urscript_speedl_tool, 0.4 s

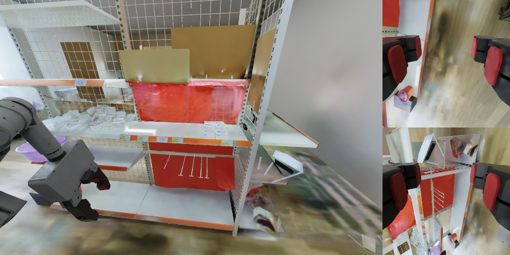R 510 302 125, 2 64 77, -4 77 -63, 106. L -408 527 389, 2 98 20, 8 20 -98, 106. Base. Head 0 24. Camera 443, 0 41 91, 100 0 0

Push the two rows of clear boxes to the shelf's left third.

speedl(in_tool([-0.001, 0.005, 0.002, 0.00, -0.01, 0.01]), a=5) # right
rq_move(0) # right
speedl(in_tool([0.050, -0.157, -0.101, 0.59, -0.01, -0.37]), a=5) # left
rq_move(0) # left
set_base([0.000, 0.000, 0.004])
set_head([0.00, 0.00])
